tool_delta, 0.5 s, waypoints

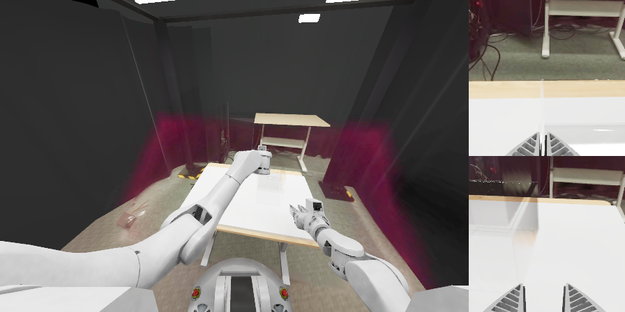R 307 570 464, 5 50 86, 100 1 -7, 34. L 150 473 675, 16 61 77, 98 0 -20, 3. Base. Camera 664, 0 50 87, 100 0 0

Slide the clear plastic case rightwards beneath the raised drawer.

R500500500500500500502 L497499502500500500513 B500500500
